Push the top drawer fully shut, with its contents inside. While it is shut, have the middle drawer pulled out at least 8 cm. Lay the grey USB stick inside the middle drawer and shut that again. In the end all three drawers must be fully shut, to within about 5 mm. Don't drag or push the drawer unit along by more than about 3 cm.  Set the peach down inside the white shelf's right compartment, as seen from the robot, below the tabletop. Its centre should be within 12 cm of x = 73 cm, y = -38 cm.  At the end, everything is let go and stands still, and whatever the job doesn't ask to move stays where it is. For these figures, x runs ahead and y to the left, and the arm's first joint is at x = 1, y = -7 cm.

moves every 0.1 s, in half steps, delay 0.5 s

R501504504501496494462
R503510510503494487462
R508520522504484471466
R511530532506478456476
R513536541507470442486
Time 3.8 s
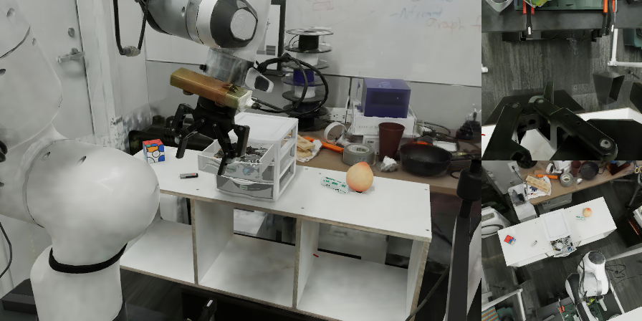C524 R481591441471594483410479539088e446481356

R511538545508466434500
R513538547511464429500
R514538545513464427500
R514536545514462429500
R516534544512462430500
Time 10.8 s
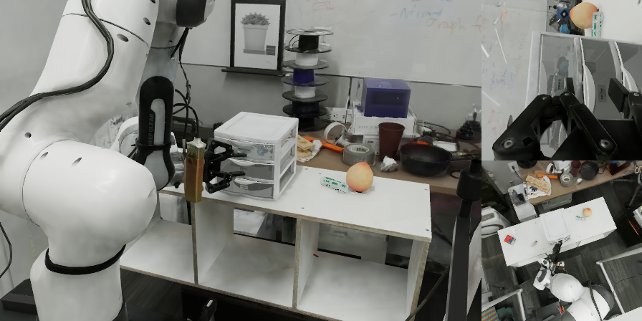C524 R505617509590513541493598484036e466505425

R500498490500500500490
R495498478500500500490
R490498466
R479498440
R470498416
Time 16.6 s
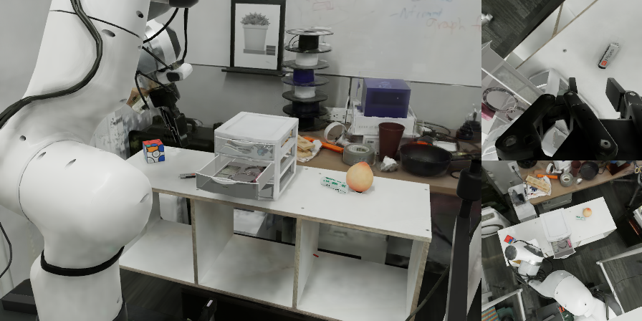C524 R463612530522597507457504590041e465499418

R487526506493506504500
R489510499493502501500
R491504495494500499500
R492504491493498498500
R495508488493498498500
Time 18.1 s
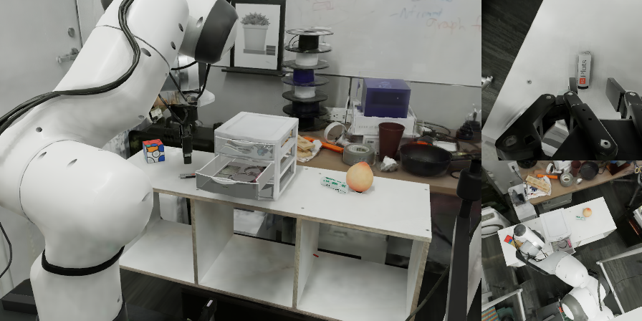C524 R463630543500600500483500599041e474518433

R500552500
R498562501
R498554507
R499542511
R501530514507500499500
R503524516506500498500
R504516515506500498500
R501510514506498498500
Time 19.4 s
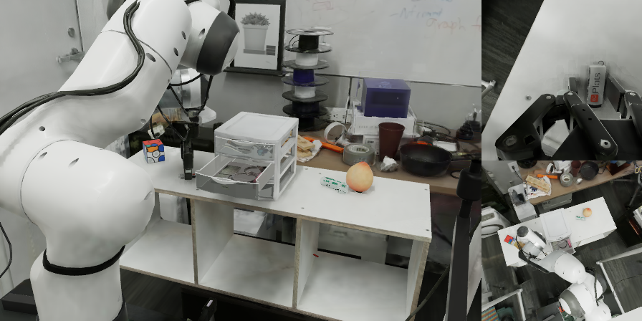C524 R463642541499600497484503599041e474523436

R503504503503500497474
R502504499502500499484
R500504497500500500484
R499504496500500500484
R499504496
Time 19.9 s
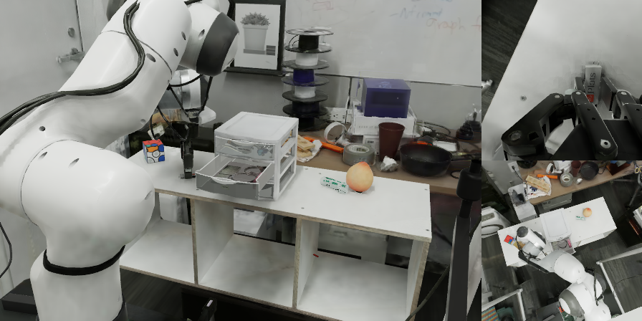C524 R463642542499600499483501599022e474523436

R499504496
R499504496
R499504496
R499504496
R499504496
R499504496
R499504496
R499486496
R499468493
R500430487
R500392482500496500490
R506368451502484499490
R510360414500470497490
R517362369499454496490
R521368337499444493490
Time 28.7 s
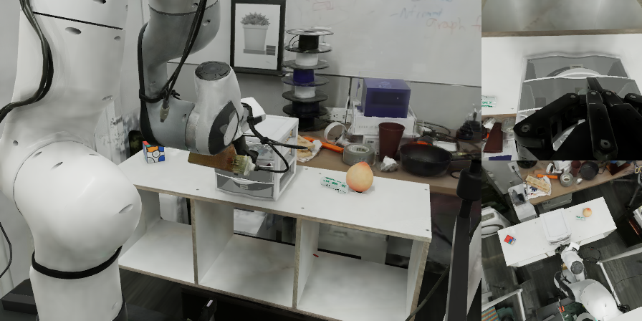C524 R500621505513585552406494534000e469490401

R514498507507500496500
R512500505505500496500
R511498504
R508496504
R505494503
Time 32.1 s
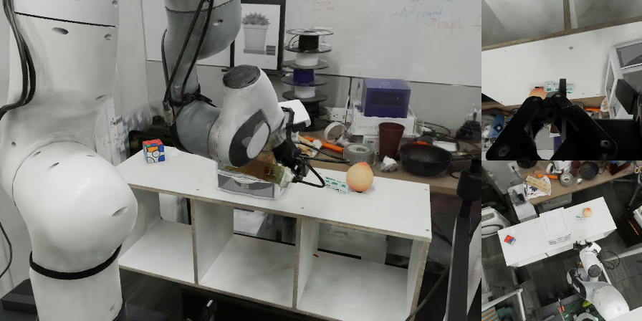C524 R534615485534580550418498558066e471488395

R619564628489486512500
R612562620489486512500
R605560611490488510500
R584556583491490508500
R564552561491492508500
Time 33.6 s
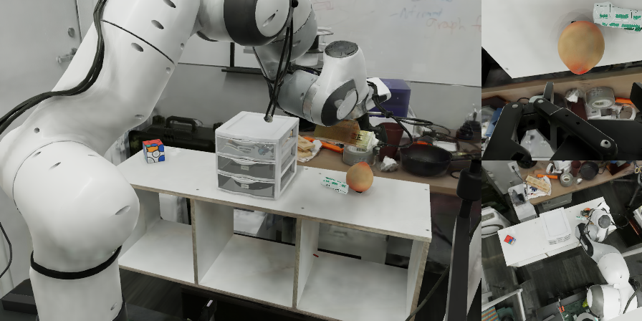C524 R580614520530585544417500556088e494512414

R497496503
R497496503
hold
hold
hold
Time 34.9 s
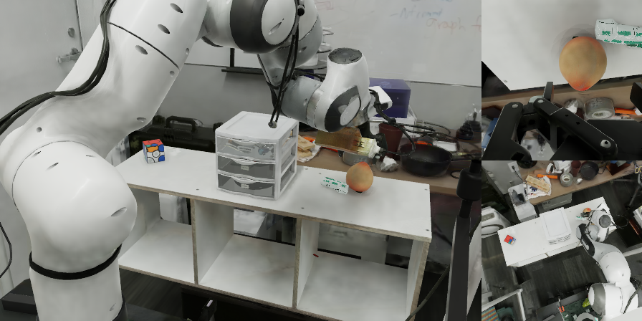C524 R580620518527587542416500555088e496514414

R527538530503502495500
R524526526502502493500
R521514519502502493500
R516506516501502494500
R512502511
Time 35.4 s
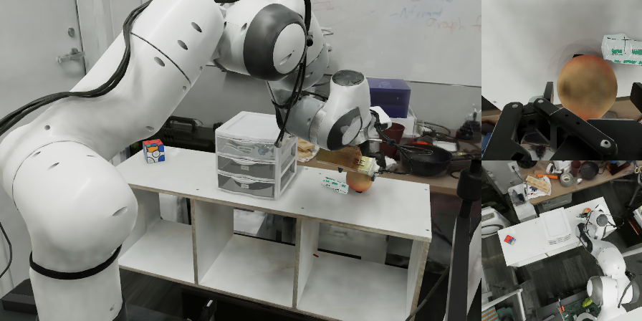C524 R582635522525588541416498555088e501525419

R511500507
R508502504502502496460
R507504502500502497460
R505504503500502497460
R504502505500500497460
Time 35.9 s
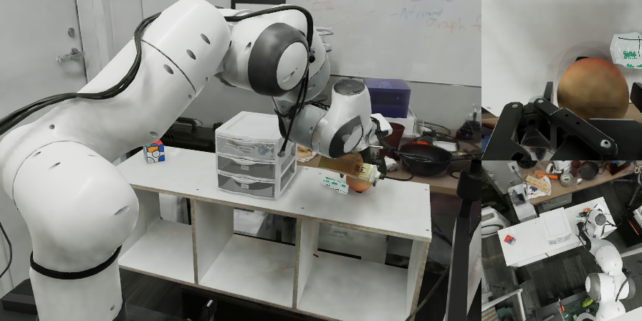C524 R584638525526587541416499555088e502530421

R503504503502500499460
R501504502502500499460
R501504502502500499460
hold
hold
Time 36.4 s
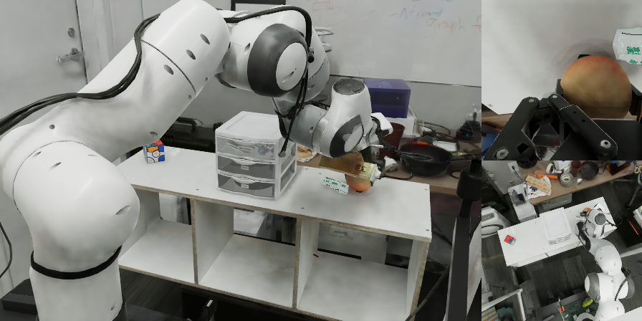C524 R585638526527587541417500555067e502531422

hold
hold
hold
hold
hold
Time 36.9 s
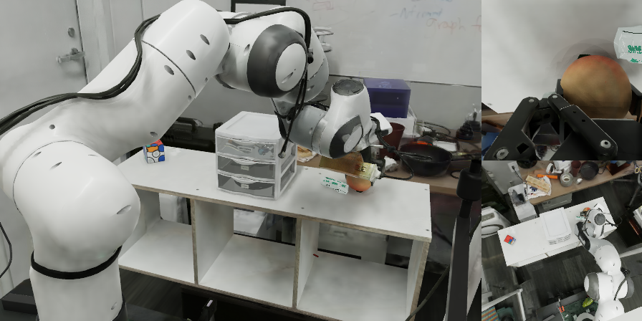C524 R586638526528587541417500555067e501531422

hold
R503484495
R507468489
R514430476
R519396461
R505386428498506501490
R480392397497508505490
R440424355494514508490
R413450325493520511490
R396466305495524509490
R389472296495526509490
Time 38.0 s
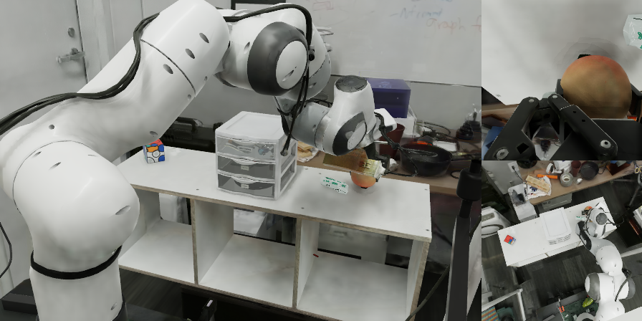C524 R590633525530585542418501557067e501528420

R386472290495526507490
R386470290495528507490
R389484296496528508490
R390502308498526507490
R406544342498522507490
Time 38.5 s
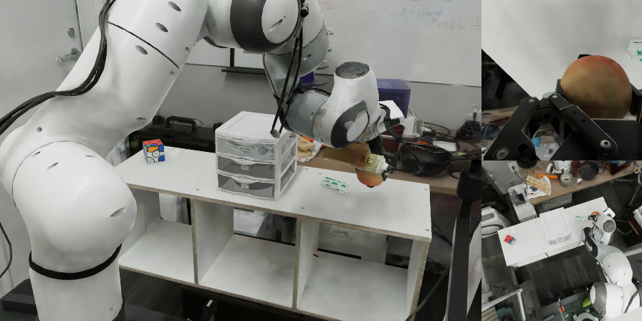C524 R586625504533587538424501564067e496512411

R421582370498518507490
R448622416498512504490
R472648450498510504490
R489668478500506503490
R501680494501504504490
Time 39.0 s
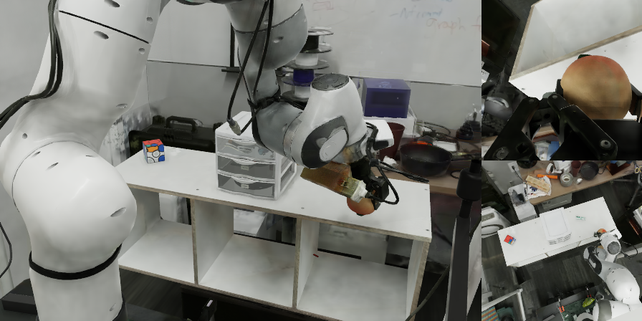C524 R571628468536589529436501576067e488499402

R512682505
R519682510503504503490
R524680519
R526678525
R537660548506500495490
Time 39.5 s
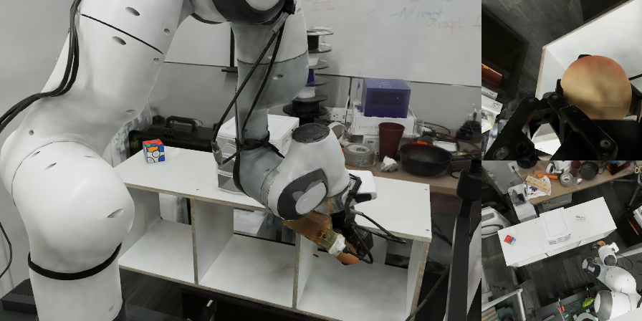C524 R564652457534590525439501579067e495507405

R544642565509498492490
R556610593513494487490
R564586616516492484490
R569556624516490482490
R570538626516492482490
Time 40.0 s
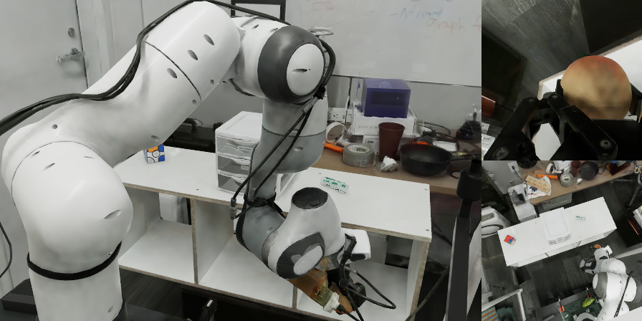C524 R564689457533592523440501580067e509537416

R568522623516492482490
R566512617516492484490
R559508597511494488490
R552508579509496492490
R540512555505496496490
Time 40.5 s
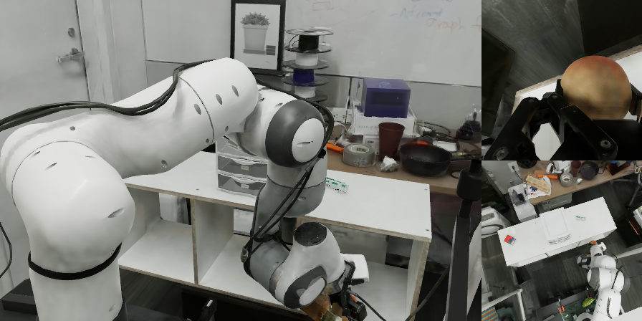C524 R571706471537588530437500577067e511560420

R531516537
R522516523
R517514517
R514506514
R513500513
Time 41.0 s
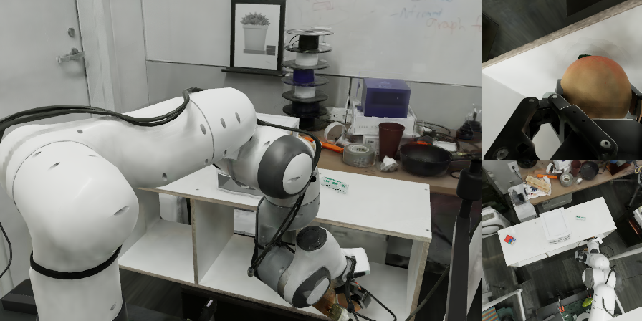C524 R580710489543581539433500575067e507575423

R509500508
R508500506
R507500505
R505500506
R504500505
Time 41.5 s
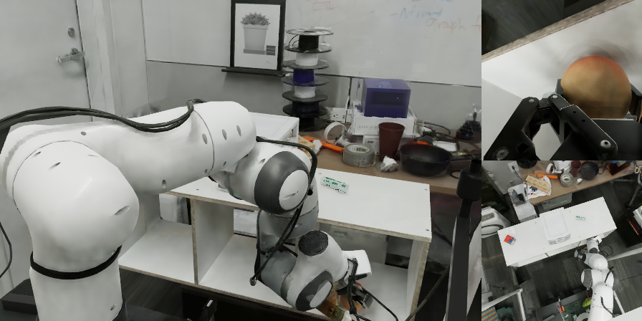C524 R582712491544580540433500574067e506581422

hold
hold
hold
hold
hold
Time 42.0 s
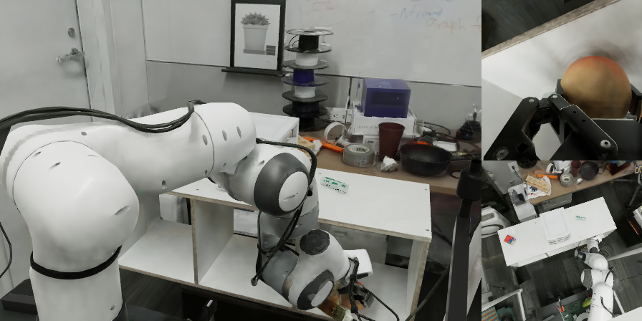C524 R582712492544581540433500574067e506581422

hold
R499500498500500500522
R499500498500500500522
R499498498500500500522
R502496499502502499513
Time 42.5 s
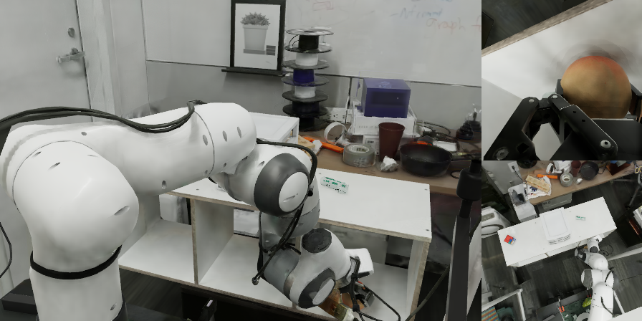C524 R583713493543581539433500574067e506581422

R491492489500502500500
R482488478
R460482458497502503500
R442470442495502504500
R431458422494502508500
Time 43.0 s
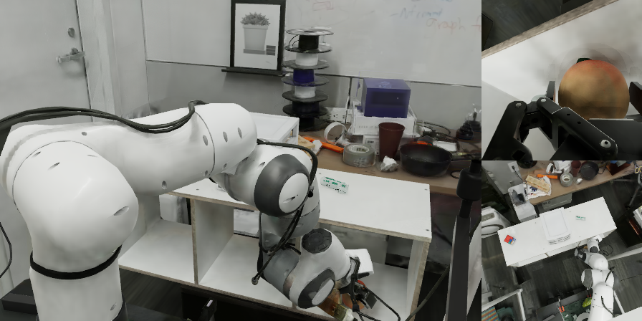C524 R582713493543582539433500574088e506581422

R428446409490504510500
R433436397487506513500
R438428388487508516500
R451432400487508513500
R461436415490508510500
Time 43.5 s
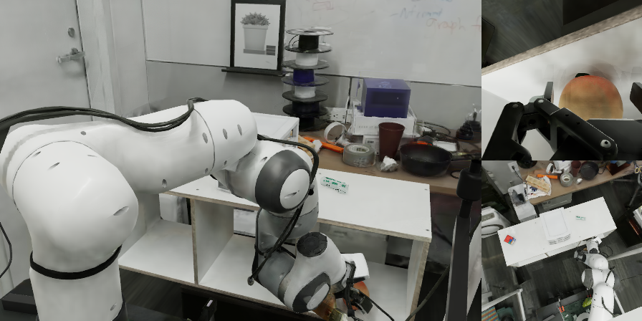C524 R577714488542583538433500574088e507578422

R472450440495506507500
R479462463497504503500
R485470476
R490474485
R495476488
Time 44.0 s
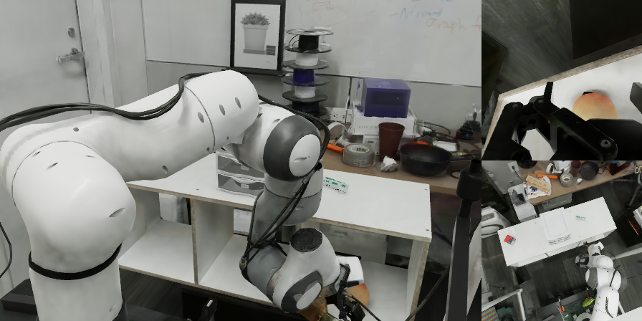C524 R568709473536588531435500576088e510564421

R498476488
R500478490
R501484492
R502490493
R503498495
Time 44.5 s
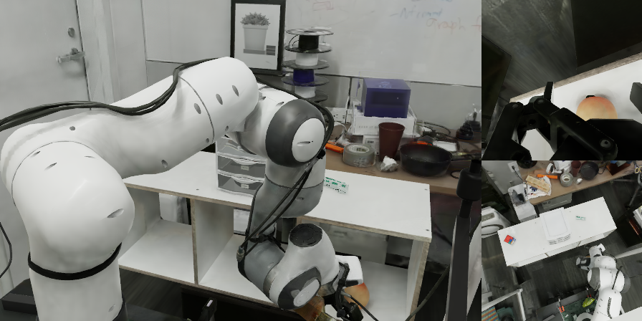C524 R565707468534589529435500576088e511558420

R505502496
R504504499
R503504500
R503504503
R501504504
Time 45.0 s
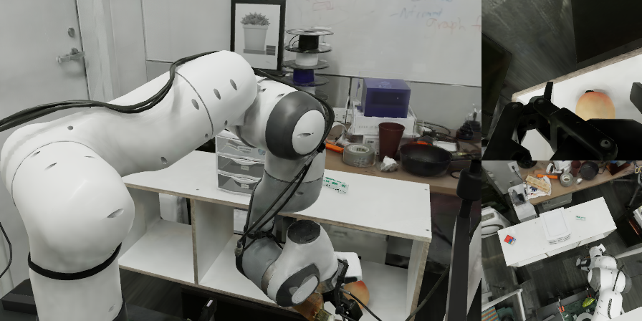C524 R565703467535589529435500576088e511555420

R501504504
R501504504
R501504504
R501504504
R503504503
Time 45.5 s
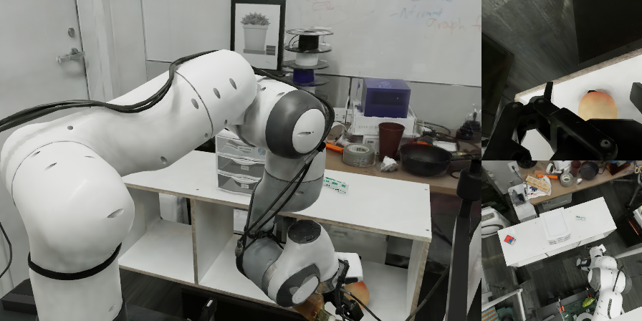C524 R565703467535589529436500577088e511555420

R503504503
R503504500
R503504500
R503504500
R503504500
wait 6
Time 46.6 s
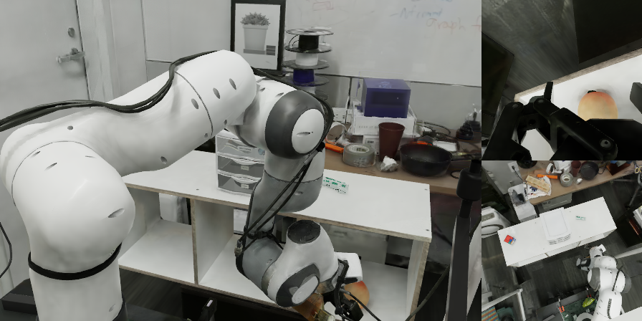C524 R565704467535589529436500577088e511555420

hold
hold
hold
hold
hold
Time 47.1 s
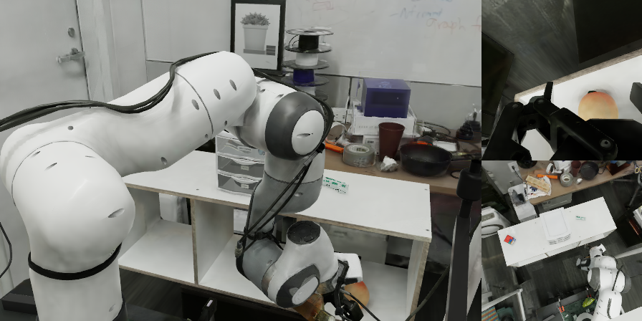C524 R565704467535589529436500577088e511555420

done
